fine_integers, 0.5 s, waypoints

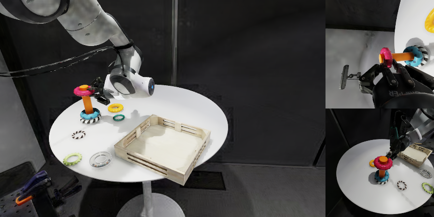R 516 364 165, -35 91 -23, 8 -22 -97, 29. Camera 184 -484 528, 61 64 -48, 72 -69 -1
51614,36432,16502,-17812,-3263,2686,2923

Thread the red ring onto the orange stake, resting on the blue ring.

51955,36428,9821,-17866,-3357,2697,0
